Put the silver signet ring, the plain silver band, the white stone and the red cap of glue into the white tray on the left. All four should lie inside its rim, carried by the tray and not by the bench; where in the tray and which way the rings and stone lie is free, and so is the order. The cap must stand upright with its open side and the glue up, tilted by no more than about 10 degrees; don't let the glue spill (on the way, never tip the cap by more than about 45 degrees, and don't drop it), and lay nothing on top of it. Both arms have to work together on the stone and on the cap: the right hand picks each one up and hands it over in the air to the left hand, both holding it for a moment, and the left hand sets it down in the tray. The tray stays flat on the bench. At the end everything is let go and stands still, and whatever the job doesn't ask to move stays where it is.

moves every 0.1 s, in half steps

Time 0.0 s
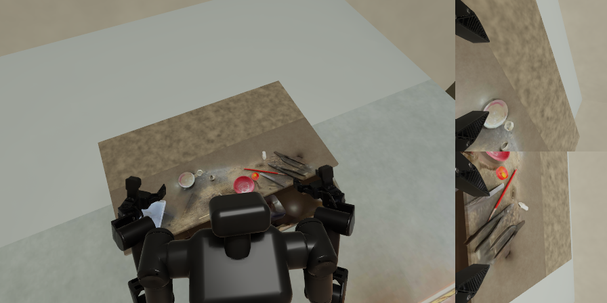C560 R581781385473560575594501533103e580767263 L413782375516559579598500481103e434771257

Re525488490
Re551476482
R508502497e564466477
R509502496e563462478
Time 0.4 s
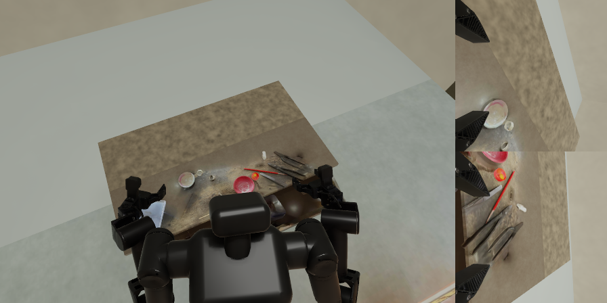C560 R579781385472559576594502533103e588763260 L413782375516559579598500481103e434771257

R509504496e561460479
R509504496e559456480
R515504497e568448482
R519502499498502494500e571440482
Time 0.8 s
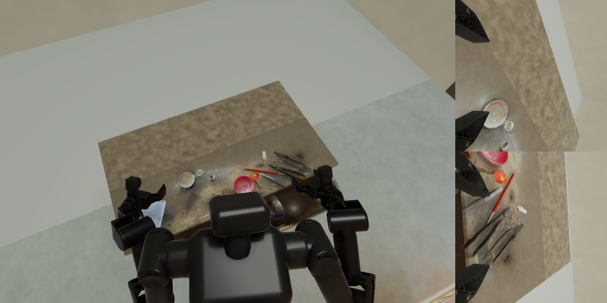C560 R579781385472559575594502534103e598756257 L413782375516559579598500481103e434771257

R517502500e573434485
R510500500e571430487
R506500498e570426488
Re569422493
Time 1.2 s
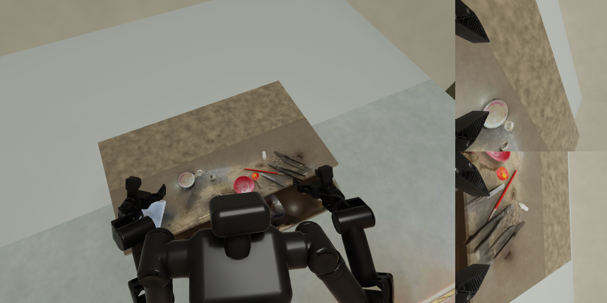C560 R580781385473560575594500534103e608747255 L413782375516559579598500481103e434771257

Re565422498
hold
hold
R498496504
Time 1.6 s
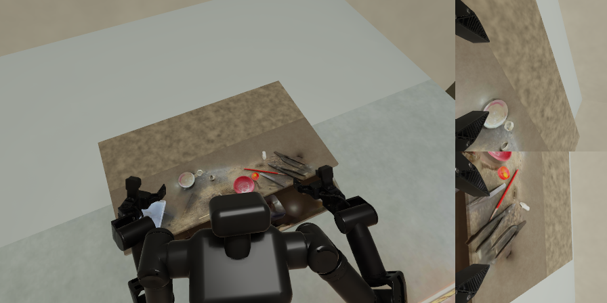C560 R581782384473561575594500533103e613740255 L413782375516559579598500481103e434771257

R498496504
hold
hold
hold
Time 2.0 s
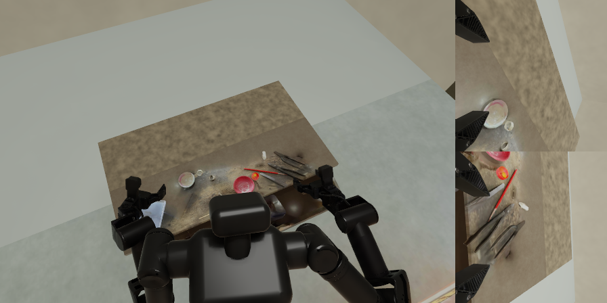C560 R581781385473560575594501533103e615739256 L413782375516559579598500481103e434771257

R491504509494502499494 L509504506498502501500
R483508517489504498494 L519506509498506501500
R466510536482506498483 L534510517497510502500
R457512550475510496486 L543514523495512503500
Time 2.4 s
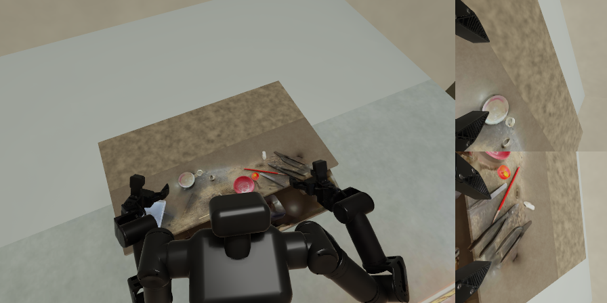C560 R577786387478570568596504527093e618742269 L418784377519561577597500477103e431771258

R450506562474508494476 L556516531495514503490
R448504568475508496482 L562518532494516502490
R465500551485506496488 L546512524496512501491e466496524
R466504549482506495482e503476608 L543512526495512503479e464496528
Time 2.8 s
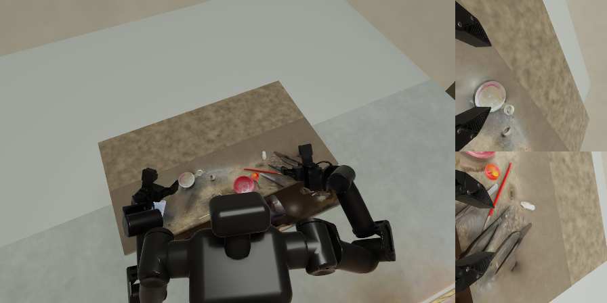C560 R568789396484582556598505520071e618745297 L428787382525564573595500468092e426771264

R457516547473508497485e491472623 L550518529495516506482
R471510542479506495489 L546512527498514504486
R465506544482506495482 L544512525497512502477
R456514548475510496485 L553516531495514503482
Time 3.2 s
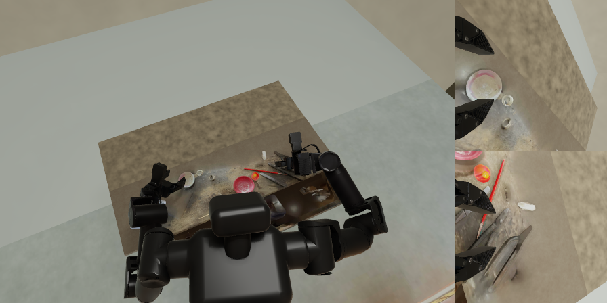C560 R562793403491591541599504513052e614742317 L438791387530567568591500459069e422771270

R458510542479508498489 L546510527495512503486
R461506545480508497484 L544510528495512503479
R457514547473510497487e446464597 L552514532495516503483
R459510539479506498490e459460578 L543512526497514502487
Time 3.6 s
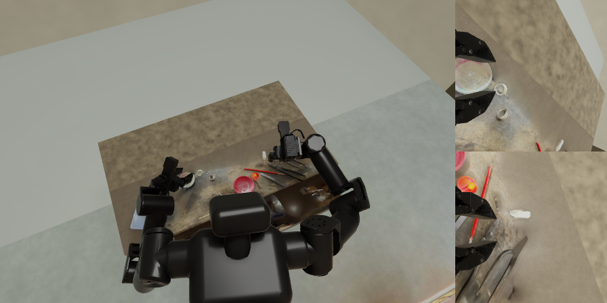C560 R554796411494597525600505506035e603739334 L448794392535570562587500451047e420771280

R471504542484508494500 L540510526497512502495
R469510539479508495500 L544514525495512503500
R461512535479506498500e435458570 L544512525497512502500
R477502526489504498500e466458546 L527504518498506501500
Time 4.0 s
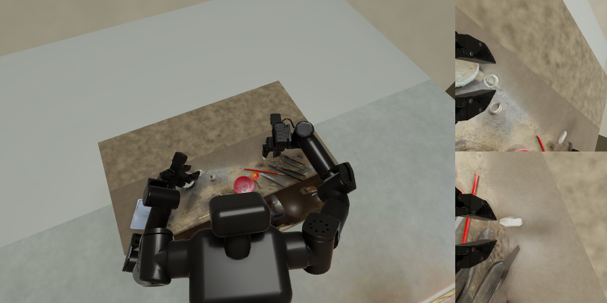C560 R548799417497599512600503501033e592733347 L456797396538573557583500444044e419770287

R491504521492504496500 L518508512498504501500
R489512515490504497500 L517512510498504501500
R482514513492504499500 L517514510
R486510512492504499500e471470525 L514512510500504500500
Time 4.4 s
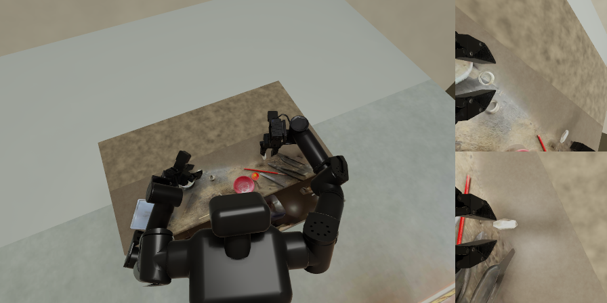C560 R546802420498600505600502498033e586729352 L459799398539573556582500442044e420770290

R490508510494502499500e477466523 L512510506
R499504513497502495500 L508508504498502501500e513504505
R496504508 L511508505
R490506507494500499500 L515506504500502500500
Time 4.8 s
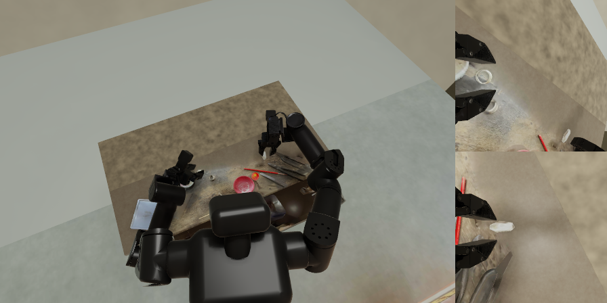C560 R545803421500600502600500496033e582725355 L461801399539574554581500441044e422771291

R493506507e468480517 L511506505
R493502507497502500500 L506506505500502500500
R499500506 L504502502
L501500502
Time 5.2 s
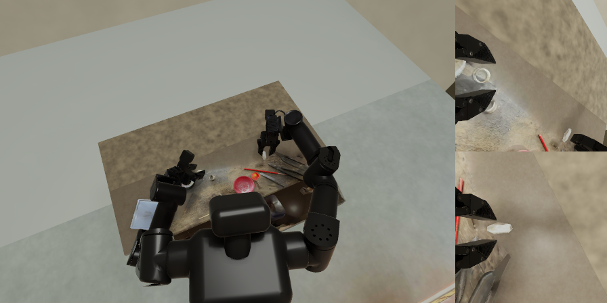C560 R544804422500600500600500495033e578723358 L461802399540574554580500441044e422771291

hold
hold
hold
R497510507500498500500 L502510503
R498520511500496500500 L502520506
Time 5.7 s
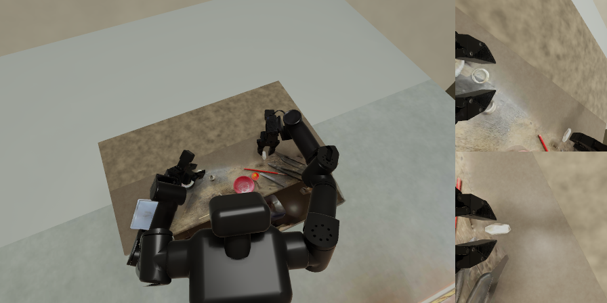C560 R543806423499600500600501497033e576722358 L462803400540574554580501440044e422771291

R499514508 L501518504
R499512506 L500518500
R500514503 L498516501
R500514500 L499518498
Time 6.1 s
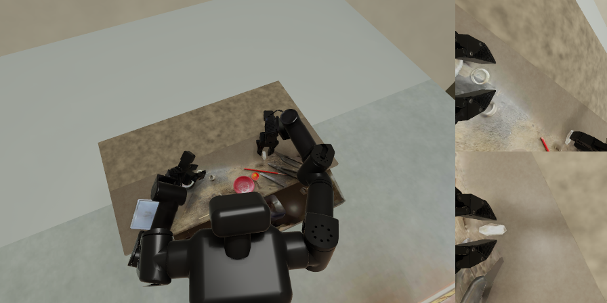C560 R543809424500600500600500497033e572721359 L462806401540574554580501440044e423772290

R500512500 L499514498
R500512500 L499514498
R500512500 L499514498
R501510502499498498500 L499512498
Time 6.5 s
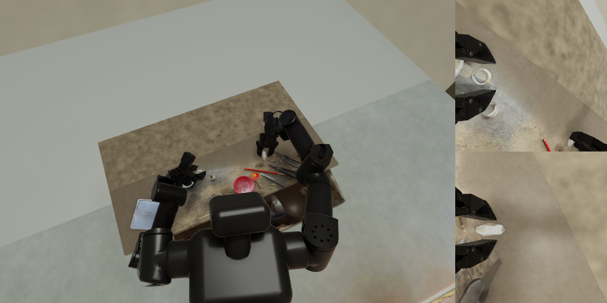C560 R543811424500600500600500498033e570721360 L462808401540574554580500440044e424772289

R501506502 L499510498
R498502501e501496502 L498506501
R500502500500500500466e509500499 L500504500500500500460
R506502501502500499466 L500502500500500500460
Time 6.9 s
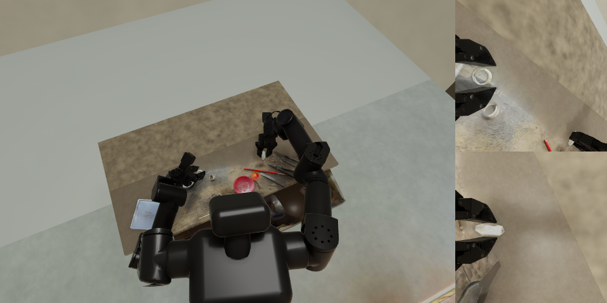C560 R543812424500600500600500499023e568720360 L462809401540574554580500440031e424772289

R506500501502502499476 L499502498500500500465
R502500499500502500478 L499502498500500500474
R502502499498500501478 L499502498498500501474
R500500500498500501478 L499502498498500501474
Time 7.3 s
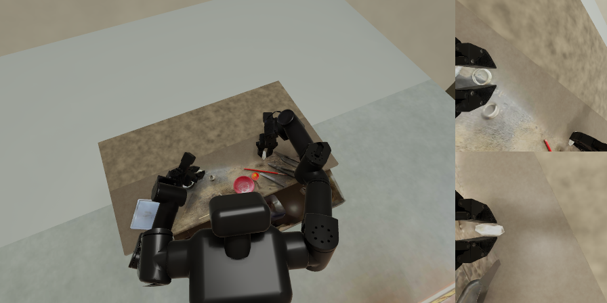C560 R543812424500600500600500498023e569720360 L462809401540574554580500440028e424772289

hold
Re508504497
Re508504497
Re508504497
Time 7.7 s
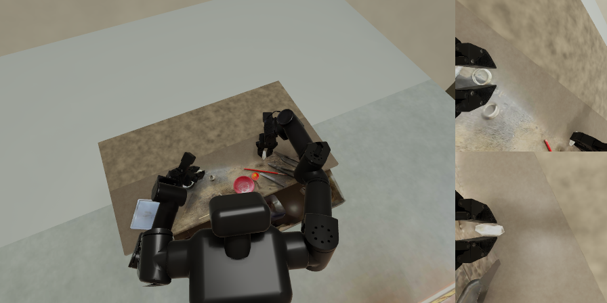C560 R543812424500600500600500498023e568720360 L462809401540574554580500440028e424772289

Re508504497
Re508504497
Re509504499
R500494500e513502498 L500484500
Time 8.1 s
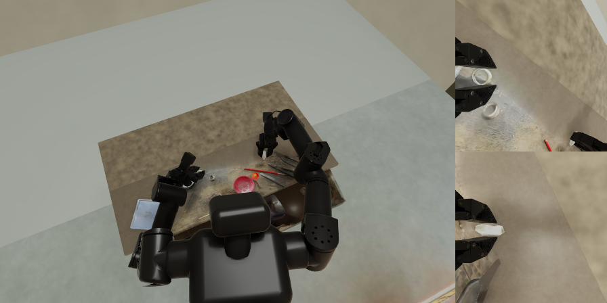C560 R543812424500600499600500498023e568719360 L462809400540575553580500440028e424772289

R500486500e518502497 L500466500
R504468502e529500497 L483442490502494499490
R501454502 L466426480504490499490
R497458500501496502490e528494498 L453448467504488499490
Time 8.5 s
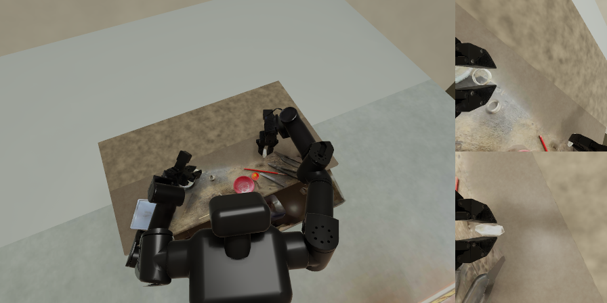C560 R543805424501600499600499499023e571719360 L458799397538574555583500444028e421771289

R492466499501490502490e517490500 L447478459503488500490
R493468497501488502490 L443498450500486500490
R496480501502494499490 L465498468500492500490
R493488497502492499490 L464500466500492500490
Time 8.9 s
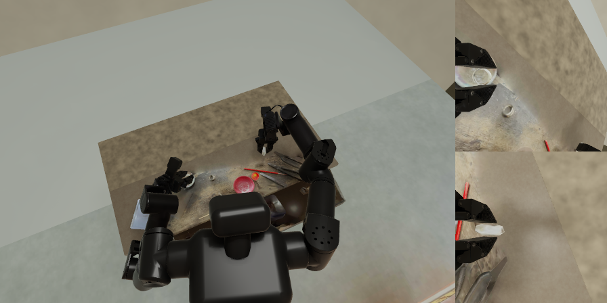C560 R541800424500600500600500505023e572716360 L449798389534574558587500450028e420771280

R487492495500486500490 L452498460500490500490
R484490494500482500490 L443500450500486500490
R489492498500490500490 L465500468500492500490e515502458
R488494496500490500490 L467502467500492500490
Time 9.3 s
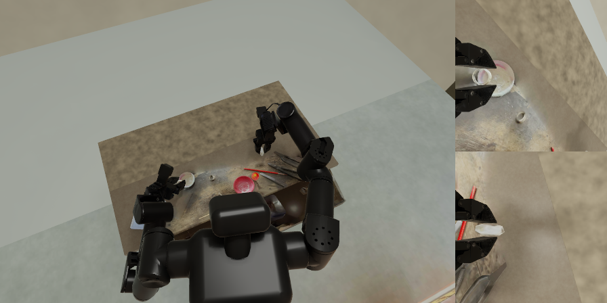C560 R539799422500600500599500515023e570715361 L439797382529574560590500456028e420770270

R485498493500486500490 L458500461502488499490
R477496492500482500490 L443500450500486500490
R485496496500488500490e493480505 L465500468500492500490
R485496496500490500490e493478505 L465500468500492500490
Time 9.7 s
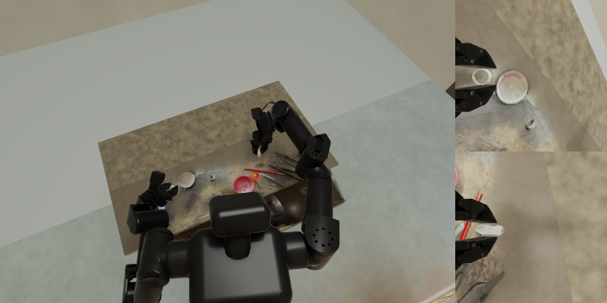C560 R534799421499600499597501524023e568713362 L431798375525574562593500462028e423769261

R493496497502486496490 L455498461502488499490
R487498495500482497490 L443500450500486500490
R485498496500488500490 L467502467499492498490
R485496496500488500490 L465502468500492500490
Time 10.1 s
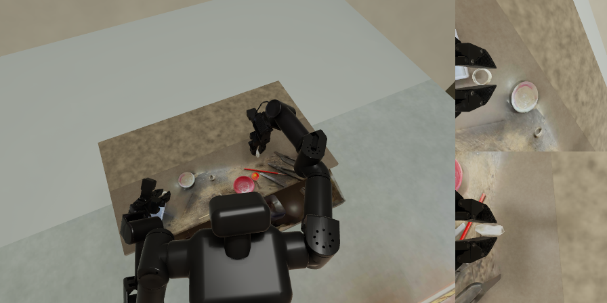C560 R532798420500600500594500533023e565710362 L423798367521574564595500469028e427768252

R484498494500486500490 L455500461500488500490
R477496492500482500490 L442504448500484500490
R473496490500478500490e491474504 L452524456500492500490
R470496489500476500490e491470504 L457548459
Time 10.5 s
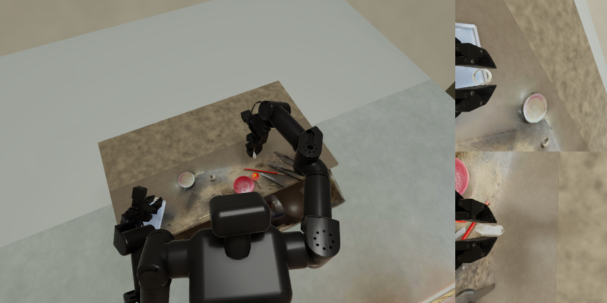C560 R527798418499600499589502545023e563707363 L413800360517574565597501474028e432765245

R488496496502482496490 L472542471
R484498494503482498490 L486534483e494482475
R476498490502478499490 L499532498e485484479
R466496487500474500490 L497522495498500501514
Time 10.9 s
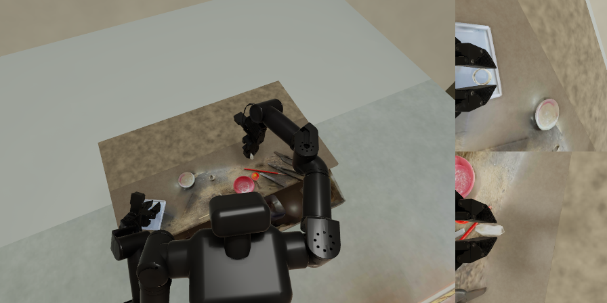C560 R523798416500600500582500558023e561704363 L411808357516574565597500475028e432763240

R468496489500472500490e481472501 L500504497500500500513
R466496487500472500490e481470501 L500494500503500500511
R477496492502472496490 L501492502502500499505e479488491
R471496491502472499490 L500478500e468486493
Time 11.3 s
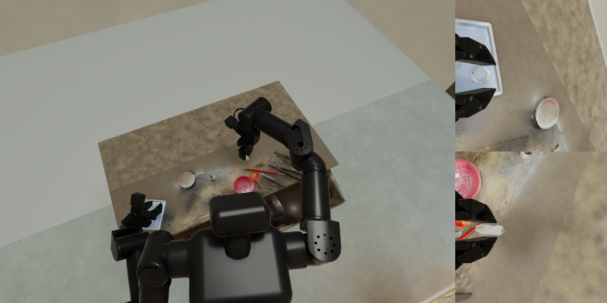C560 R517797414500600500569500573023e558700363 L411807357517574565597499476039e431762239

R466498487500472500490 L496460501
R469498487500474500490 L520454515504498502500
R472498488502476499490 L545452529507498503500
R481498491502482499490 L547462528507500500500
